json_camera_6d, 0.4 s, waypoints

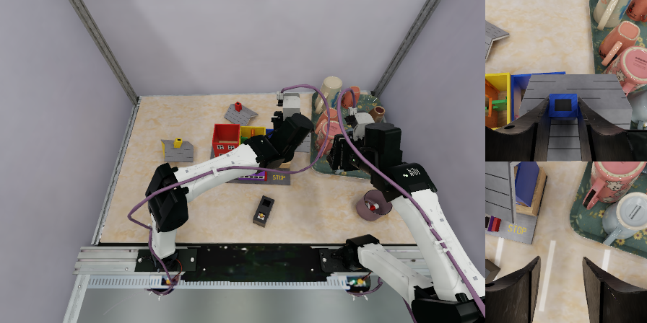R 285 -18 731, -17 -34 92, 98 -10 15, 43. L 149 -111 775, 23 -62 75, 97 6 -25, 24. Camera 863, -3 -50 -87
{"right": {"position": [0.285, -0.018, 0.731], "rotation": [-0.045, -0.933, -0.356, 0.984, -0.103, 0.147], "gripper": 0.043}, "left": {"position": [0.149, -0.111, 0.775], "rotation": [-0.104, -0.785, -0.611, 0.967, 0.064, -0.246], "gripper": 0.024}}

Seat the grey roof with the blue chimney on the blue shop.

{"right": {"position": [0.306, -0.004, 0.732], "rotation": [-0.161, -0.947, -0.277, 0.982, -0.181, 0.050], "gripper": 0.042}, "left": {"position": [0.125, -0.126, 0.799], "rotation": [-0.053, -0.760, -0.647, 0.995, 0.012, -0.095], "gripper": 0.000}}
